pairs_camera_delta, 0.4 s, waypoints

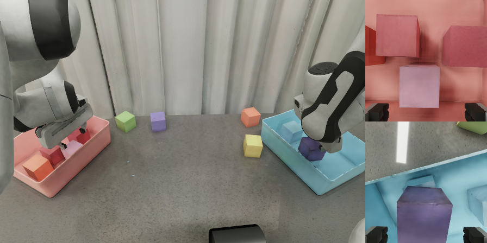R 444 55 810, 29 68 67, -19 -64 74, 76. L -390 59 861, 2 77 64, 46 -58 68, 78. Camera 717, 0 -76 -65

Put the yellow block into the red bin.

R: position x=+40 y=-47 z=-43 rotation rx=-3.5 ry=-10.3 rz=+11.5 grip=+2 | L: position x=+106 y=-32 z=-22 rotation rx=-1.7 ry=-1.2 rz=-4.8 grip=+1
